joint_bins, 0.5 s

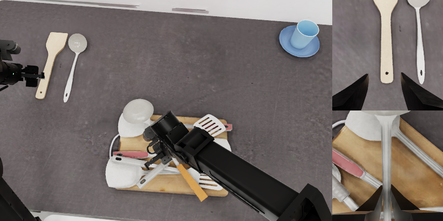R joints 49 106 76 -37 2 6, 290 13 62, 28 27 -92, 66 -75 -2, 11. L joints 20 115 98 -48 9 19, 458 454 103, 44 -1 -90, 1 -100 1, 47. Camera 35 1 854, 43 2 -90, 9 -100 2

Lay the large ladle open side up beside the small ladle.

128 120 149 101 128 129 0 120 121 110 154 141 104 138
